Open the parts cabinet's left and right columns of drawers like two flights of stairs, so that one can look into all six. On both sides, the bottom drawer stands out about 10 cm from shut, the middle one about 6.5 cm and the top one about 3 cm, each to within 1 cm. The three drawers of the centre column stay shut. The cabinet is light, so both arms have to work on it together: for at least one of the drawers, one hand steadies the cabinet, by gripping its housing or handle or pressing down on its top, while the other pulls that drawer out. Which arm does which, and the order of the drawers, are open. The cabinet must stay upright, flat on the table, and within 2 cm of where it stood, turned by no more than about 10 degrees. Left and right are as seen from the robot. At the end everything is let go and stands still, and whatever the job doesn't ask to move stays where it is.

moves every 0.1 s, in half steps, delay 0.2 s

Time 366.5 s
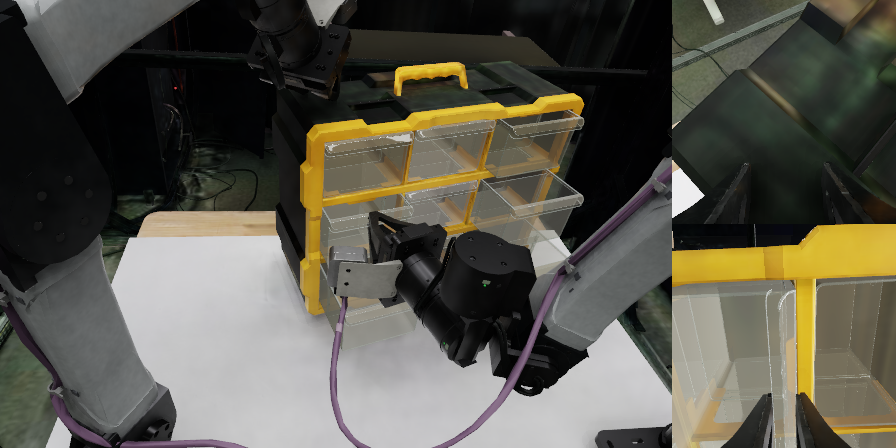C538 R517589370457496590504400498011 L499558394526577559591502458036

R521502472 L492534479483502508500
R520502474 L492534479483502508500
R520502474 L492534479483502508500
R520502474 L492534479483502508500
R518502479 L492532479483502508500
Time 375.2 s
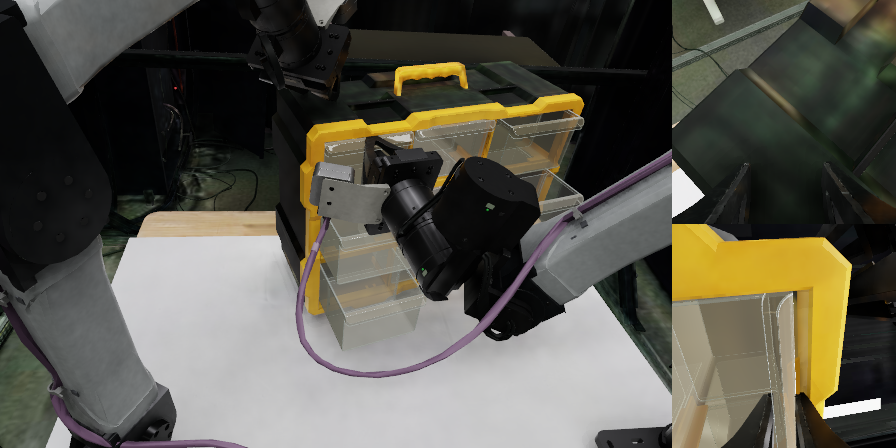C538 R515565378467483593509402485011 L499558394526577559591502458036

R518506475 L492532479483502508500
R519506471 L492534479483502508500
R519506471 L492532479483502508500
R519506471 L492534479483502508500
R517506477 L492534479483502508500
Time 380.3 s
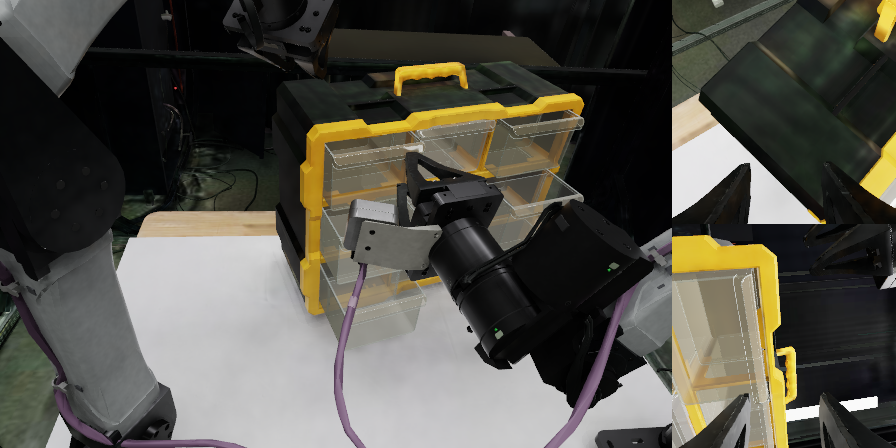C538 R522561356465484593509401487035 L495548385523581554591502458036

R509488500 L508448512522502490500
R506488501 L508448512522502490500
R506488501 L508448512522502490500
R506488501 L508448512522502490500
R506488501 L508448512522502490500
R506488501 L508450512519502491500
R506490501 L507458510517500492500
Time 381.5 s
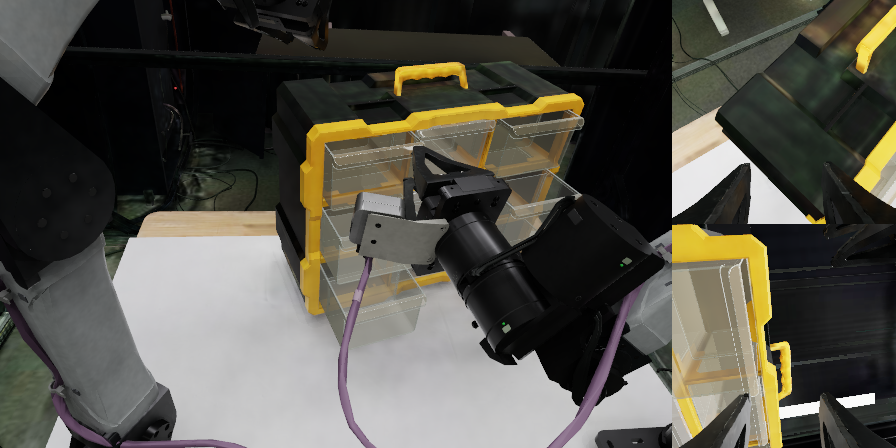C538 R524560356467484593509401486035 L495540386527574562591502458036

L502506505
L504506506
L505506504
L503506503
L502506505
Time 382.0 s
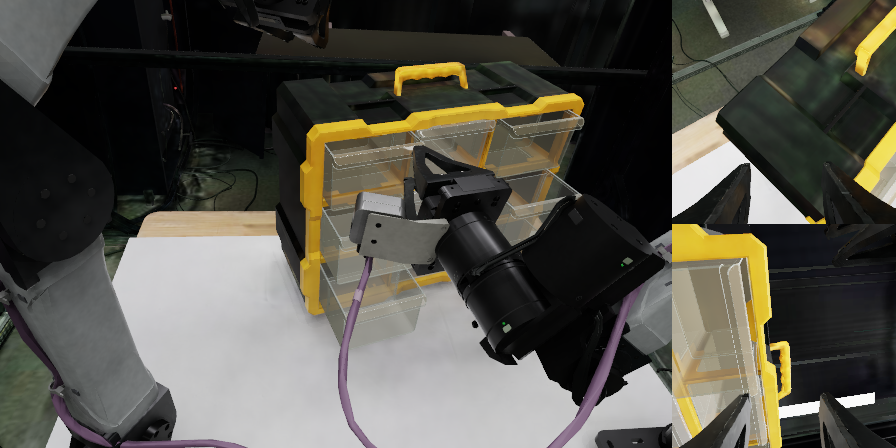C538 R524560356467484593509401486035 L495539386527573562591502458036

L502506505
L505506504
L505506504
L503506503
L502506505
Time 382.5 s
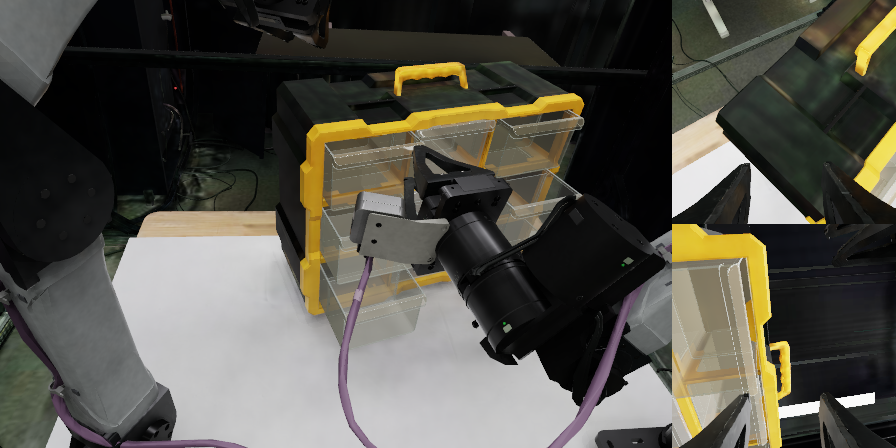C538 R524559356467484593509401486035 L495539386527573562591502458036

L502506505
L503506503
L503506503
L502506505
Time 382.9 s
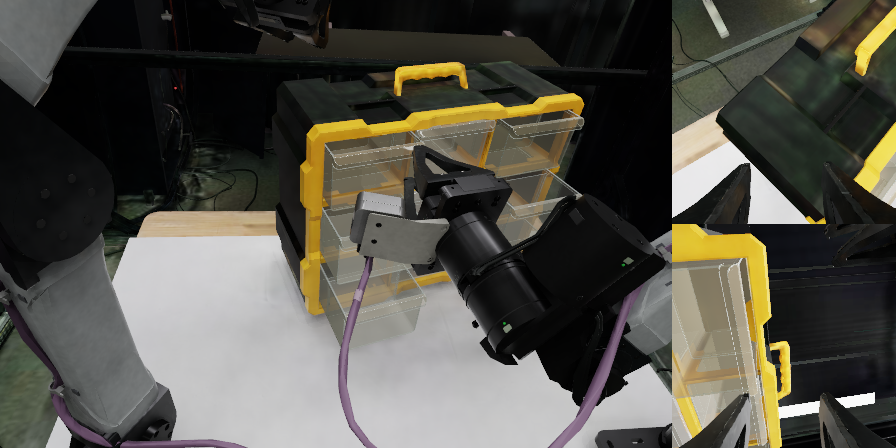C538 R524559356467484593509401486035 L495539386527573562591502458036

L505506504
L505506504
L503506503
L502506505
L502506505
done
